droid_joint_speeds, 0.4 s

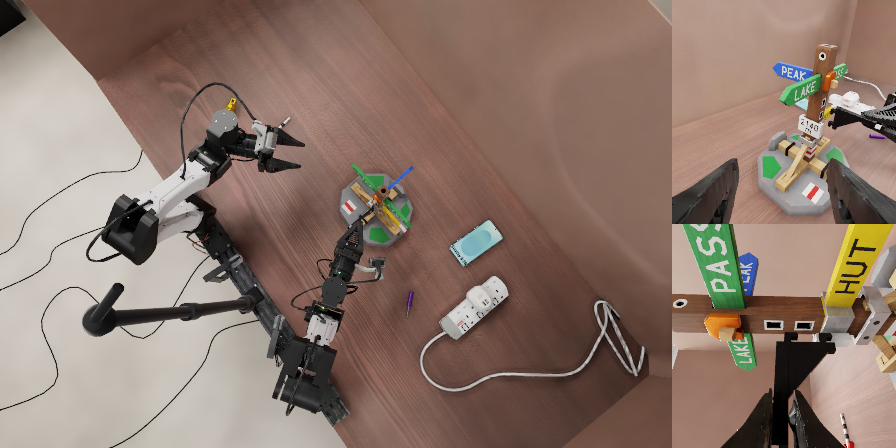R joints 36 91 18 71 1 89, 329 -21 176, 83 56 -3, -2 -2 -100, 8. L joints 19 60 25 22 64 10, 305 198 238, 71 -70 -10, -70 -71 5, 51. Camera 181 -132 1406, 8 12 -99, 81 -58 0

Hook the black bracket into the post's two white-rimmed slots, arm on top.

[0.01, 0.00, 0.00, 0.00, 0.01, -0.01, 1.00, 0.00, 0.00, 0.00, 0.00, 0.00, 0.00, 0.46]
